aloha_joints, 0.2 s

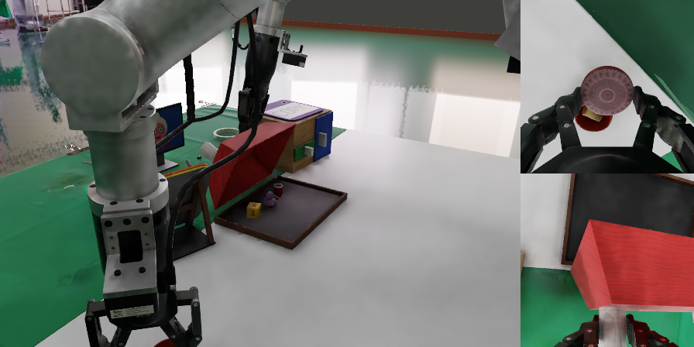R joints 76 -2 -112 25 33 -75 -89, 515 -52 131, 7 26 -96, -12 96 25, 31. L joints -39 -69 142 -52 -95 54 163, 238 545 63, 4 -4 -100, 71 71 0, 63. Camera -96 820 501, 50 -76 -40, -84 -55 0
[-0.675, -1.203, 2.487, -0.909, -1.665, 0.937, 2.839, 0.52, 1.318, -0.030, -1.957, 0.439, 0.579, -1.313, -1.556, 0.26]

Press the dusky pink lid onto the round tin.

[-0.692, -1.208, 2.512, -1.034, -1.583, 0.926, 2.689, 0.18, 1.318, -0.030, -1.957, 0.439, 0.579, -1.313, -1.556, 0.00]
